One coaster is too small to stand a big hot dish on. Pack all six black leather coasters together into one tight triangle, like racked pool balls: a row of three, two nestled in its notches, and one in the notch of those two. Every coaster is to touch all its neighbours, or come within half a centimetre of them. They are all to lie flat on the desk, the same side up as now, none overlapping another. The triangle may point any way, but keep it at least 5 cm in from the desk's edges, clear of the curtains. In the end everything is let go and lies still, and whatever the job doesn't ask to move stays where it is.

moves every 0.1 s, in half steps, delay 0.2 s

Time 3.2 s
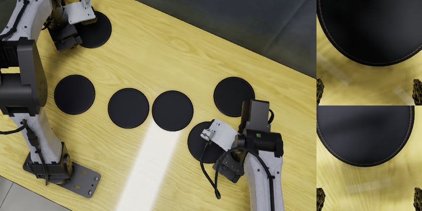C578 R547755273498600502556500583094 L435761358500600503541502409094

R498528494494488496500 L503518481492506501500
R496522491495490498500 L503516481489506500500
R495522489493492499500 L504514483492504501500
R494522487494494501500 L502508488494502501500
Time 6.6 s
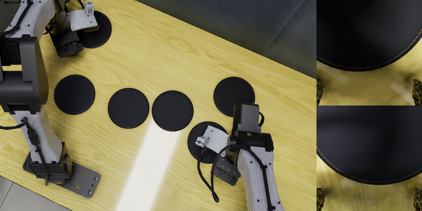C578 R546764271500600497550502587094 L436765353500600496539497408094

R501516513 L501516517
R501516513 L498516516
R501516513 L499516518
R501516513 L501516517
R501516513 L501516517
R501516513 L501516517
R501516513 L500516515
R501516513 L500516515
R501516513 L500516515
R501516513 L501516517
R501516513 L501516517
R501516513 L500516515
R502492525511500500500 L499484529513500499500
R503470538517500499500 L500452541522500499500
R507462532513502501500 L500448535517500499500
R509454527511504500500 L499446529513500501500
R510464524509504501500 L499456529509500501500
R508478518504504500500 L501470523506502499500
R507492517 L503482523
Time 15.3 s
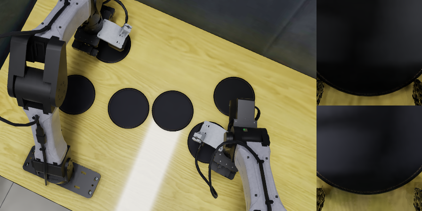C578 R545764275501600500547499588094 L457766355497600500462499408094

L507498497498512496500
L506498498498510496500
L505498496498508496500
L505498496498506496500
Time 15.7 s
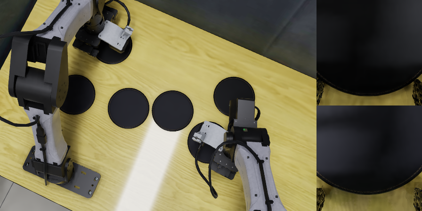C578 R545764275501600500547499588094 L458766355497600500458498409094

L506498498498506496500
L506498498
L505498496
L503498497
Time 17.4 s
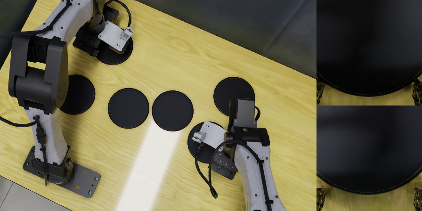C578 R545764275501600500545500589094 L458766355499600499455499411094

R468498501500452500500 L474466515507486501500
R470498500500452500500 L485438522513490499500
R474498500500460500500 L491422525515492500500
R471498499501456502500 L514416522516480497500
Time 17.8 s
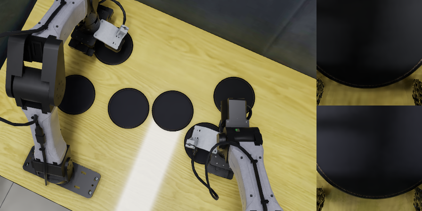C578 R541764275501600500526499597094 L455766355499600498459498409094

R468498496499450503500 L535420516516466497500
R464498496498444501500 L546438502510454498500
R462498492499442503500 L555448496507446497500
R465498493499442503500 L550454496507440497500
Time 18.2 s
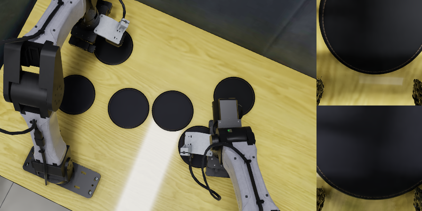C578 R537764275501600501504499600094 L459758355500600502468501405094

R469498494498442501500 L545454498509436496500
R451498488498444501500 L545454498511434495500
R436498482498448501500 L548454499511434495500
R430498478498454501500 L549456497510434493500
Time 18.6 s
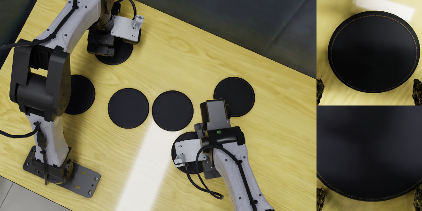C578 R531764274502600501473499596094 L468757351500600500497500400094

R433498476496460502500 L548458495510434493500
R449498478496470502500 L546466487507434497500
R459498481496476502500 L543474477506434498500
R474498485497484503500 L542478476504434498500
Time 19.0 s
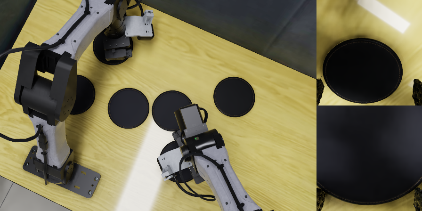C578 R521764271502600501454499589094 L475756348500600500524500403094

R485498489497490503500 L540478476506434498500
R492498492 L538478477506434498500
R492498492 L540476476505434496500
R492498492 L540476476507434495500
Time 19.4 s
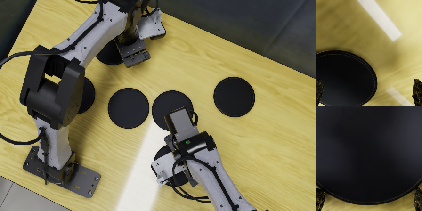C578 R519764270501600501450499587094 L481756343500600498547499412094

R493498494 L540476476507434495500
R495498493 L539478475507434495500
R495498493 L543480477507434495500
R495498493 L540480476507432495500
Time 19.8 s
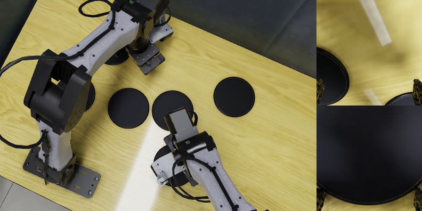C578 R519764270501600501449499586094 L488756337500600498569498428094

R496498495 L541482478509432496500
R498498494 L540482476509434496500
L541482478508434494500
R504498500 L542482480510434493500
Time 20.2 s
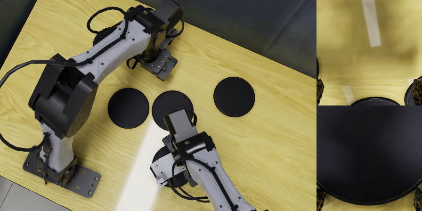C578 R518764270499600500448499585094 L494757331500600496587499450094

R504498500 L540484481510432493500
R504498500 L541492478511434495500
R504498500 L540500481511436495500
R504498500 L533496495510450493500
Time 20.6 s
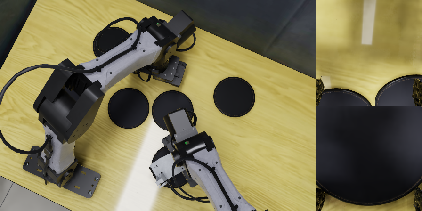C578 R518764270499600500448500585094 L499758324498600495597500476094

R503498503 L529500503512454493500
R503498503 L528502505513458494500
R503498503 L527508502511462495500
R503498503 L527506502509468496500
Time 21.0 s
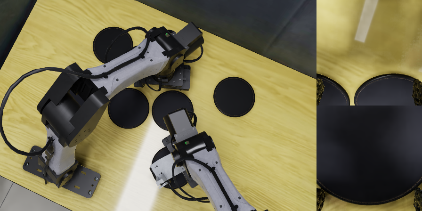C578 R518764269499600499448500585094 L502760319498600495600502499094

R503500503 L523508508509474496500
R503498503 L521510508509478496500
R503498503 L520512507509482496500
R503500503 L518512507509486496500
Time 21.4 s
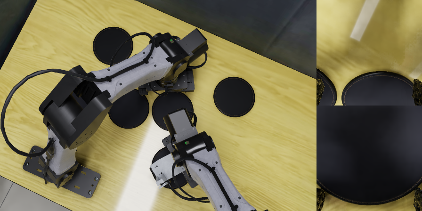C578 R518764269499600499448500585094 L503761317499600495600502509094

R503500503 L517514510509490496500
L516516513509494496500
L515512515509496496500
L513510516510496498500
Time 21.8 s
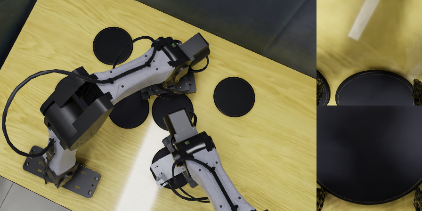C578 R518764269500600499448500585094 L504762315499600495599502512094

L513508516510496498500
L512508517508496499500
L512508517508496499500
L510508518508496499500
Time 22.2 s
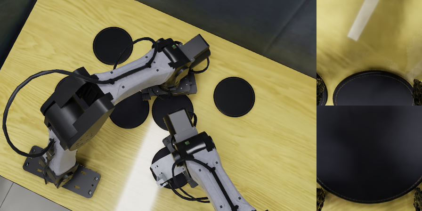C578 R518764269500600500448500585094 L505762315500600496599501512094

L509506516508498499500
L507504512506498499500
L504502509
L499500507
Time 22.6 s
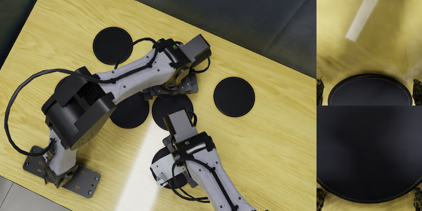C578 R518764269500600500448500585094 L506763316501600497599499514094

L497500508
L498498505
L498498505
L499498503
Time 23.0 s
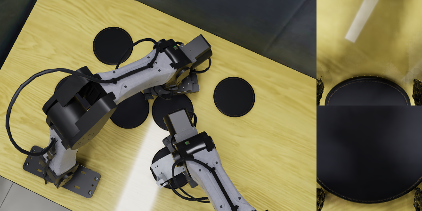C578 R518764269500600500448500585094 L506764317501600498599499514094

hold
hold
hold
R509500507502506499500 L502502499
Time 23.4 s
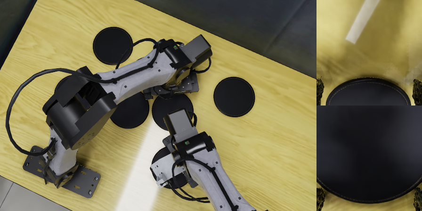C578 R519764269500600500449500586094 L506764317500600499599500514094

R520500511502510499500 L502508499
R525498513502512499500 L504510498499502498500
R525498513502512499500 L503512497
R510470519507506501500 L500512496
R501444528512502503500 L499512494
R513434546508506503500 L497512493
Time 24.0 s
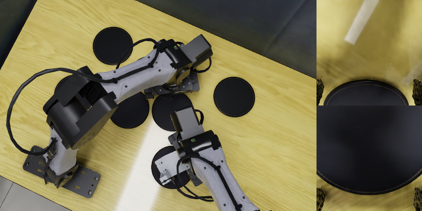C578 R522763271500600501454499589094 L507764318502600500599498514094

R529436562500514500500 L496512491
R547454565495518498500 L494512492
R556476554488516497500 L494510492
R560486548485512496500 L494508492
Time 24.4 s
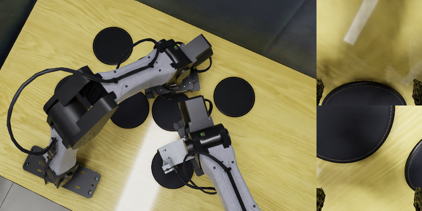C578 R525753281498600509462491592094 L507764318502600500599498514094

R542492532488506497500 L498504494
R543492534490504498500 L500502496
R552492534490506498500
R566492548491510499500
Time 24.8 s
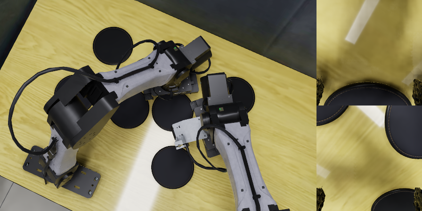C578 R532750289500600506471494595094 L506765317501600499599500514094

R550496535493506499500
R550498531491504499500
R556500528491506499500
R569500540491510499500
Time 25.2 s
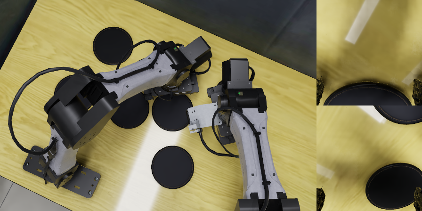C578 R542748295501600506479494598094 L506766317501600499599500514094

R556502528491506499500
R556504524491504499500
R562506519489504500500
R576506526492508501500
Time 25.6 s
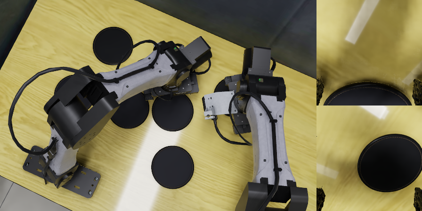C578 R553747302502600506488495599094 L506766317501600499599500514094

R562508519492506501500
R556512513490502502500
R550516509488500503500
R552518510488500503500
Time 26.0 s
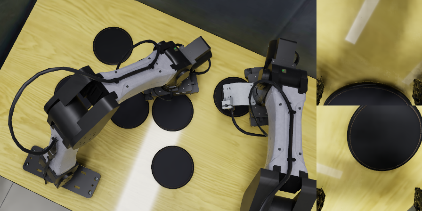C578 R563747306502600505496495600094 L506766317501600499599500514094

R545518505490500502500
R535520500490500502500
R526520500491498504500
R527522502491498504500
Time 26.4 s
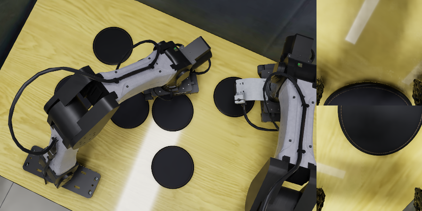C578 R570748307502600504499496600094 L506766317501600499599500514094

R523520499491496504500
R520520500491496504500
R515520500491496504500
R516522502493496503500
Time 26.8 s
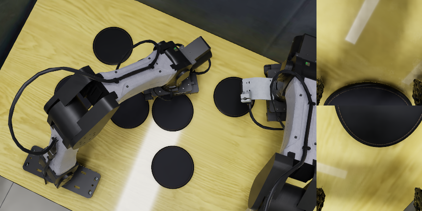C578 R573749307502600503501497600094 L506766317501600499599500514094

R513520501493496503500
R513522501493496503500
R512524502493496503500
R510522502494496502500
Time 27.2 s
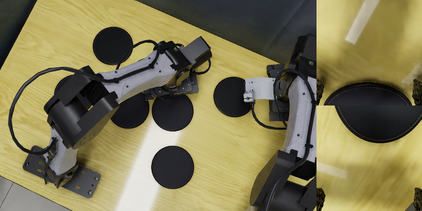C578 R575750307502600502502498600094 L506766317501600499599500514094

R508520503494496502500
R506516504494496502500
R506516504494496502500
R506516504494496502500
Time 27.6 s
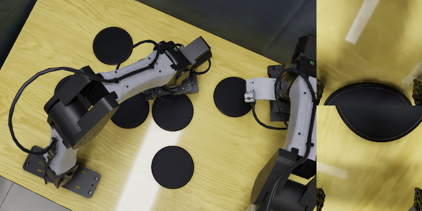C578 R575751307501600502502498600094 L506766317501600499599500514094

R506516504494496502500
R504514500496496502500
R501508497
hold
hold
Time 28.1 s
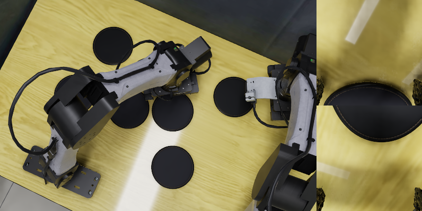C578 R576753308501600500501500600094 L506766317501600499599500514094

hold
L506500493500494500500
L511500485500488500500
L517500478500482500500
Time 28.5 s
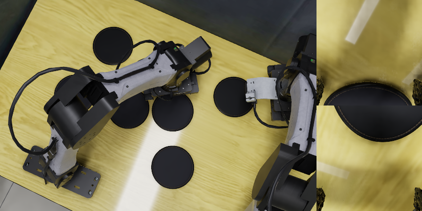C578 R576753308501600500500500600094 L506766317501600499599500514094

L518498475500474500500
L521498472500466500500
L522498469500462500500
L516498476500468500500
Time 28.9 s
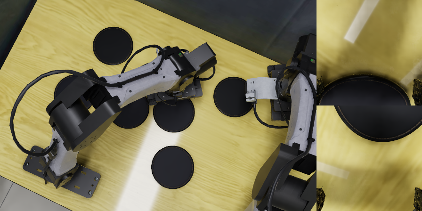C578 R576753308501600500500500600094 L510766312500600499598500522094

L515498478500478500500
L511498480500486500500
L513498479500492500500
L513498479
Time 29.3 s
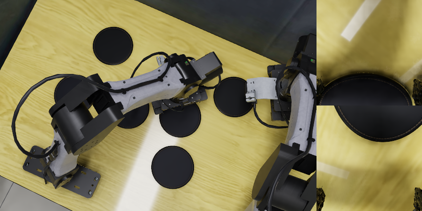C578 R576753308501600500500500600094 L512766309500600500596500529094

L510498483499496498500
L510498483
L510498483497498499500
L512500477
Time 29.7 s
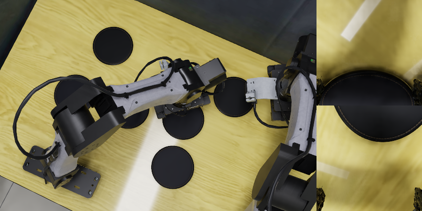C578 R576753308501600500500500600094 L513766307500600501596500528094

L510498483
L506498489
L505498491
L504498494
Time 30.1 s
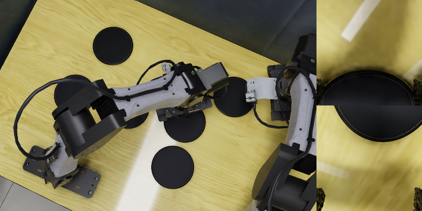C578 R576753308501600500500500600094 L514766305500600501596500526094

L504498494
L504500494
L504498494
L504498494
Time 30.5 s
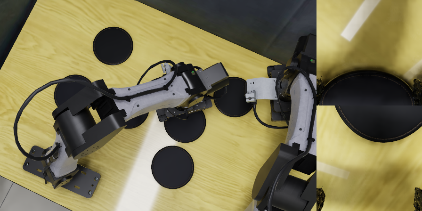C578 R576753308501600500500500600094 L514766305500600500596500528094

L502498495
L503498497
hold
hold
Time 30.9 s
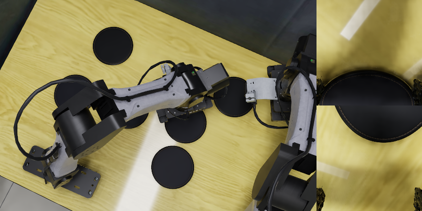C578 R576753307501600500500500600094 L514766304500600500596500529094

L504498494500504500500
L506498489
L505500491
L504500494503504501500
L502500495503504501500
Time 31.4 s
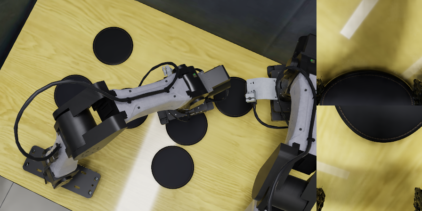C578 R576753307501600500500500600094 L515765302501600499596500528094

hold
hold
hold
hold
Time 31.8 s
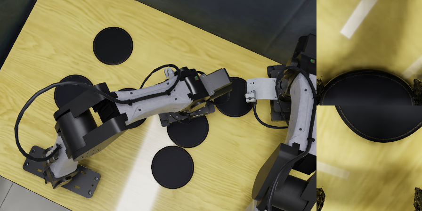C578 R576753307501600500500500600094 L516765301501600499596500527094

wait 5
L493500514503496501500
L486500528500490500500
L484498533500488500500
L482498534500488500500
L495462535504490494500
L509426531508492488500
L483424536507484491500
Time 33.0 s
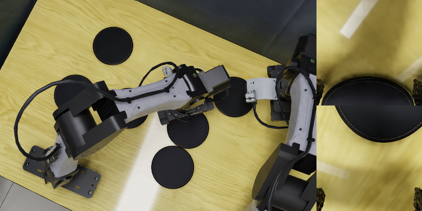C578 R576753307501600500500500600094 L515765303501600499596500529094

L453426542506472493500
L432446540502468499500
L414468537499464503500
L402484531498462505500
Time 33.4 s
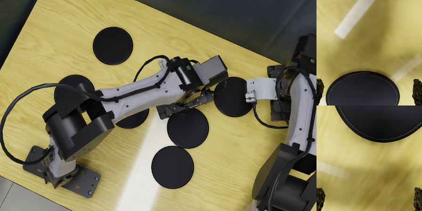C578 R576753307501600500500500600094 L513756309506600502593493537094

L408486529497462503500
L409482530498458501500
L408484529500458500500
L414488522500460500500
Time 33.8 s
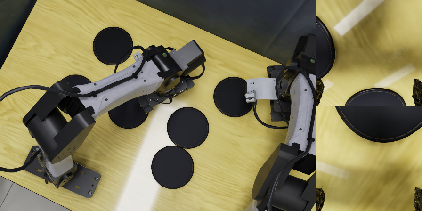C578 R576753307501600500500500600094 L500756313504600501585496553094

L413490515500460500500
L412492514502458499500
L418494511502462499500
L418502507502460499500
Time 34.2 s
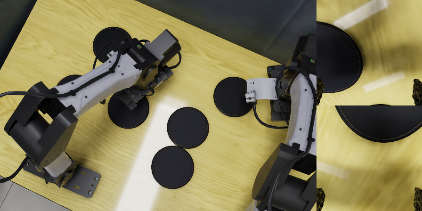C578 R576753307501600500500500600094 L487756315502600500573498568094

L423508503502462499500
L428512498502462499500
L444512500504468498500
L460512502506474498500
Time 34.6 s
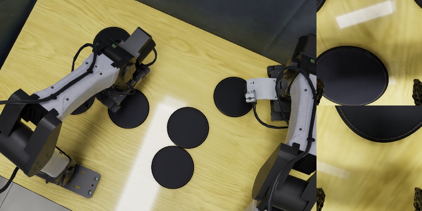C578 R576753307501600500500500600094 L474758314500600498559502580094

L468512503506478498500
L471508504507482497500
L480502509507486497500
L484502509507488497500
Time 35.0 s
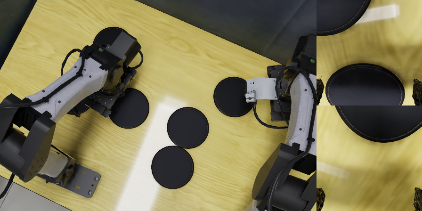C578 R576753307501600500500500600094 L468761311500600496551503586094

L489506509507490497500
L488510503507490497500
L489508505507492497500
L494504507507494497500
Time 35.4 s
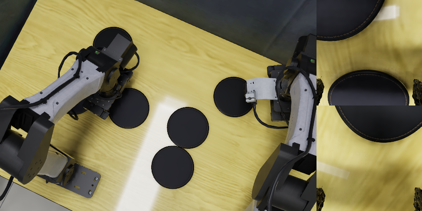C578 R576753307501600500500500600094 L467763310499600496550503587094

L498504510509496496500
L498502510507496497500
L498500510507494497500
L497496512507494497500
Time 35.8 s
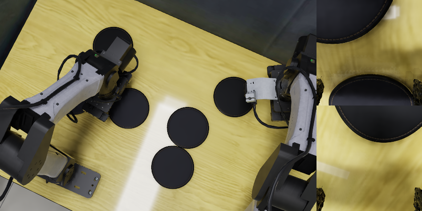C578 R576753307501600500500500600094 L466764310500600497550503587094

L496496511507494497500
L496496511506494498500
L495496509506496498500
L497496508506496498500
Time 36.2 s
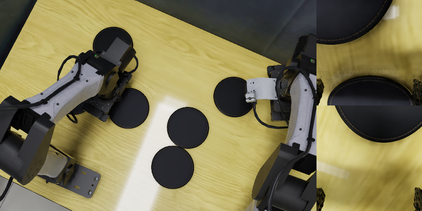C578 R576753307501600500500500600094 L467764310500600498549502587094

L496496506
L495498504
L497500503
hold
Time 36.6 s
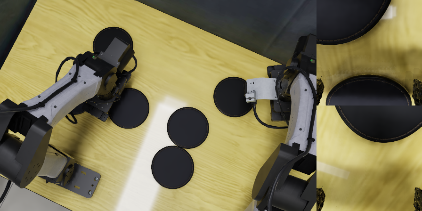C578 R576753307501600500500500600094 L467763311502600500548499588094

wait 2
L500506500
L500510500
L501512497
L501514497
